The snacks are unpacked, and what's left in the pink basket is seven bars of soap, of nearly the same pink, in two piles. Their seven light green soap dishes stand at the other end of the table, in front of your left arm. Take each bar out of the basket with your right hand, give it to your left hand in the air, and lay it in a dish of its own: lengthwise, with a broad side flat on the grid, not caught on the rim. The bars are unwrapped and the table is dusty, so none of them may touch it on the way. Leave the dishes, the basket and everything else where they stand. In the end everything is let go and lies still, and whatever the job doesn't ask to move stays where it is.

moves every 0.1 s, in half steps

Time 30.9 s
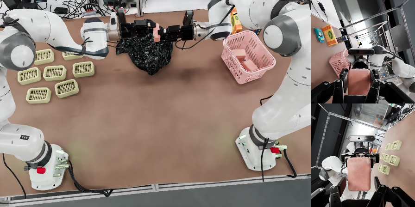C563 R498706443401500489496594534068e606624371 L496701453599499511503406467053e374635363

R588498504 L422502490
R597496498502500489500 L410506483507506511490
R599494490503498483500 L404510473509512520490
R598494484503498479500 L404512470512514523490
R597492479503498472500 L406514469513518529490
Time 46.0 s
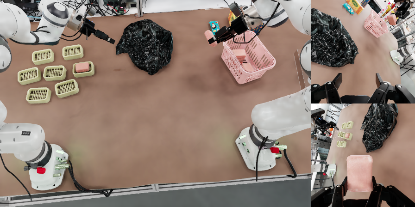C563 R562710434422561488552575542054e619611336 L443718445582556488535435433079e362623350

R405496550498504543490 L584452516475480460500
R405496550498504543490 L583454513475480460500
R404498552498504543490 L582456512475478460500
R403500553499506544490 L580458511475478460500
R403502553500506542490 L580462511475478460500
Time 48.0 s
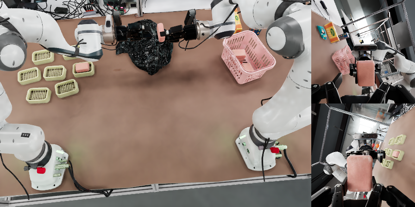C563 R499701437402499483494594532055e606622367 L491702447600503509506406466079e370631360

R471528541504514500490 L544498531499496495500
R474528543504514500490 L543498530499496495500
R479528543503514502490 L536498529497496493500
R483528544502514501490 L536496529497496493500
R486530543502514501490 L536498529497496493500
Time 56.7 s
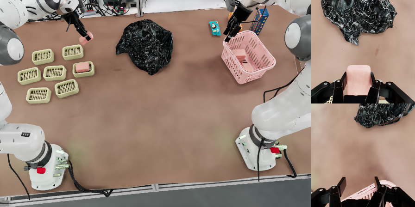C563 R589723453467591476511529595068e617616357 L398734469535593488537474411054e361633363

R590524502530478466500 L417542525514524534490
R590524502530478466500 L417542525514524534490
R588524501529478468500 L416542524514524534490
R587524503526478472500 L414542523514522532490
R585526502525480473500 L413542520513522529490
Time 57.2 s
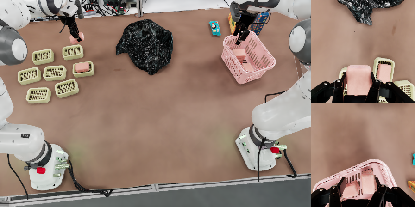C563 R605729455488599488501512599068e618614352 L381741475513599495528492404054e363635365

R581524502523482477500 L417540513511518525490
R563516500518488483500 L437534504508514519490
R552512499513492489500 L447530499504510512490
R546506502510494492500 L455524497502510508490
R545504503510494492500 L456522495500508507490
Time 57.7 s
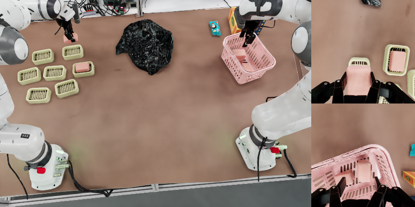C563 R615734456496600495496505600068e619614350 L371745479503600500522499403054e362636366

R540504503509496493500 L459522494499506506490
R533504503509496493500 L465520493499506506490
R528502503506496494500 L471518494500504504490
R527502502505496496500 L473516495
R526500504505498496500 L473516495
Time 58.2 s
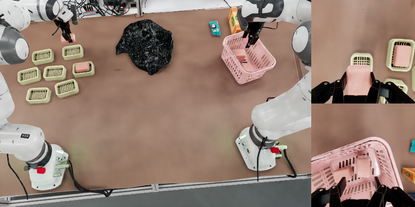C563 R619735456498600497495503600068e620614350 L366747480500600501521501402054e362637367

R525502506505498496500 L471516494
R525502506505498496500 L473516495
R520502505505498496500 L478512494
R516502505505498496500 L484510492
R513502506505498496500 L488508493
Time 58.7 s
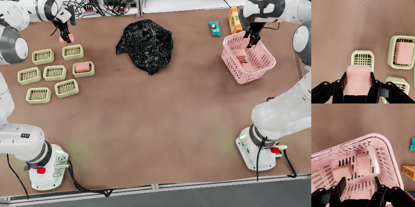C563 R621736456498600497495503600068e620614350 L364748480500600501521501402054e361637367

R511500504505498496500 L491508492
R511500504505498496500 L491508492
R511500504505498496500 L491508492
R510498503 L492508493
R504498500 L495506492
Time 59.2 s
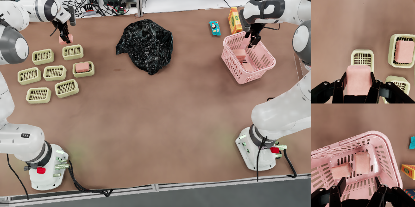C563 R623736456499600499494501600068e620614350 L362749480500600500520500402054e361638367

L497504493
R498496499 L500500496
R497496498 L502498497
R497496498 L502498497
R497496498 L502498497
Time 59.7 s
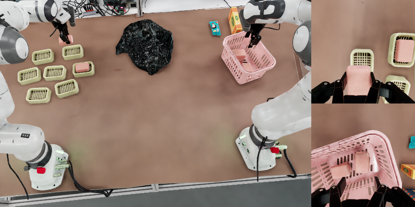C563 R623736457500600499494501600068e620614350 L362750479500600500520500402054e361638367

L502498497
L502498497
L504496498
L503496499
L501496498
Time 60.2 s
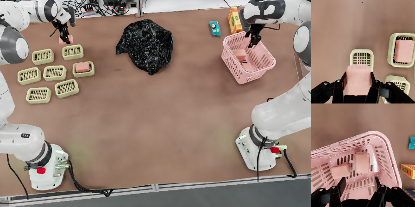C563 R623735456500600499494500600068e620613349 L362750479500600500520500402054e361638367

L501496498
L499496497
L499496497
hold
hold
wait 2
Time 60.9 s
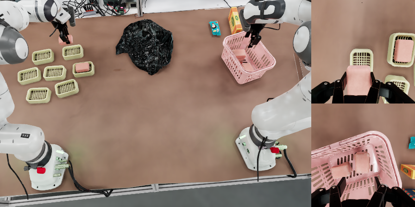C563 R623735456500600499494500600068e620613349 L362749479499600500520500402054e361637367

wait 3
R500512500 L502510501
R499520502 L502518501
R497550501500496500500 L504546500
R497578505500492500500 L505572499500502500490
R495596509500490500500 L506588501
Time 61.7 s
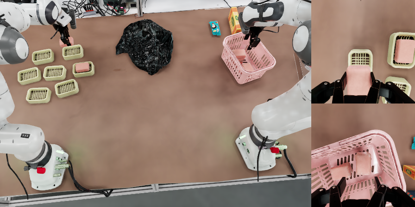C563 R622740455500600499493501600068e620614351 L362754478499600500520500402054e361638368

R496602511500490500500 L506588506
R497594512499492502500 L504576509
R496578514499494502500 L503558511
R494564513 L503544511
R494550513 L504534512
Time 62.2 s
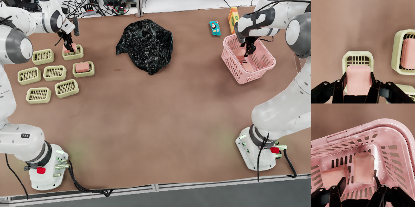C563 R623754455501600498490502600068e619617359 L363765477499600500519500402054e361642371

R493542512 L504528512
R493536512 L504526512
R491532511502496504500 L504526512
R492528509502496504500 L504524512
R492530509 L504526512
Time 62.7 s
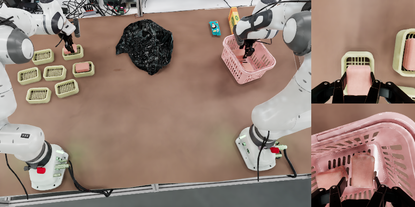C563 R623759456502600499490501599068e619618363 L363767477499600500519500402054e361643372

R493530508 L504528512
R493530508 L504528512
R493526508 L504524512
R493520508 L504520512
R492516509 L504516512
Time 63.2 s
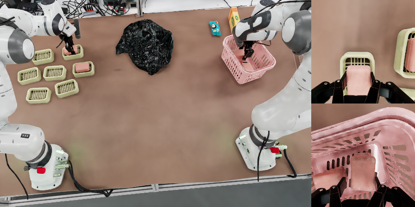C563 R623761456502600499489501599068e619619364 L363770477499600500519500402054e362644372

R492514509 L504514512
R493512508 L504512512
R496510507 L502508513
R500506504 L500504512
R501502505 L497502510
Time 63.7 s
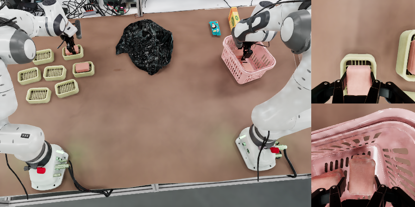C563 R622763456500600499488501599068e618620365 L364771478499600500519500402054e362645373

R503498507 L495500504
R501496505 L496498500
R500496504 L498498496
R499498502 L499498495
L499498495
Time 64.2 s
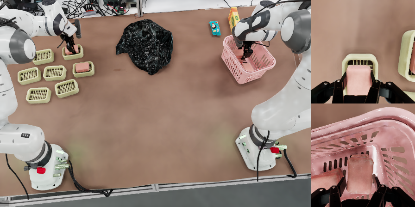C563 R622762457500600500488500599068e619620366 L363771479500600501519501402054e361646374

L499498495
L499498495
L500498496
L500498496
hold
hold
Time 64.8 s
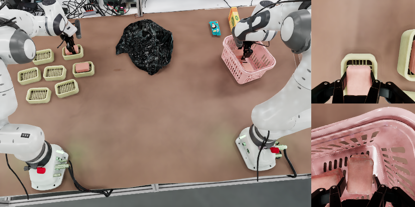C563 R622763457500600500488500599068e619620366 L363772479499600500519500402054e361646374

hold
hold
hold
hold
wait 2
R501500498500500500460 L501498498500500500514
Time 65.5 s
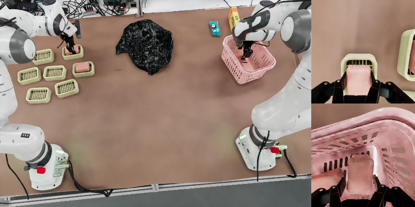C563 R622763457500600499488501599068e619620366 L363772479499600500519500402054e361646374

R501500498500500500460 L501498498500500500512
R501500498500500500460 L501498498500500500512
R501500498500500500460 L501498498500500500509
R501500498500500500460
R501500498500500500460
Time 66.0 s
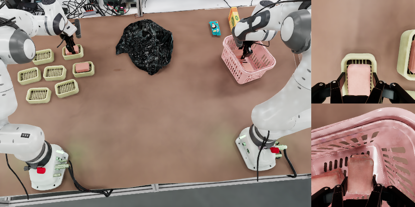C563 R622763457500600499488501599056e619620365 L363771479500600500519500402066e361645373

L499504497
L499504497
L499504497
L499504497
L499504497
R501482498 L499486497
R501466498 L500468500
R500420500 L507424497498500499500
R500376500 L515386495
R496342500 L530376490497496493500
R490328497 L542382488496492488500
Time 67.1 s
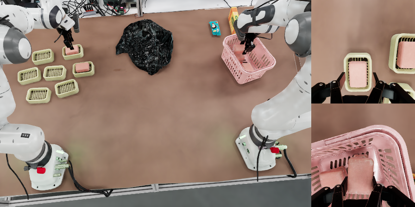C563 R621749457498600498488502599056e619617359 L365757477500600498518498402066e361640369

R480342490499504502490 L559406484492488481500
R471362487495508504490 L574430482489482475500
R455390489488514512490 L586448482487478467500
R440408494485518517490 L592456483486474461500
R428426496479522523490 L595458485484474460500
